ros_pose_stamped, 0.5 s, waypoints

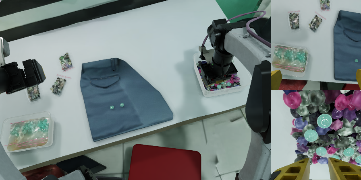R 377 -182 48, -5 -1 -100, 29 -96 -1, 23. L 239 372 304, 43 19 -88, 38 -92 -1, 94. Camera 3 -3 725, 45 14 -88, 6 -99 -12
right_pose: {position: {x: 0.3772, y: -0.1825, z: 0.0478}, orientation: {x: -0.989, y: -0.148, z: 0.026, w: 0.001}}
right_gripper: {position: 0.0229}
left_pose: {position: {x: 0.2387, y: 0.3722, z: 0.3041}, orientation: {x: -0.952, y: -0.188, z: -0.236, w: 0.051}}
left_gripper: {position: 0.0944}

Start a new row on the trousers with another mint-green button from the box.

right_pose: {position: {x: 0.3801, y: -0.1825, z: 0.0577}, orientation: {x: -0.989, y: -0.145, z: 0.010, w: 0.001}}
right_gripper: {position: 0.0232}
left_pose: {position: {x: 0.2386, y: 0.3722, z: 0.3042}, orientation: {x: -0.952, y: -0.190, z: -0.236, w: 0.052}}
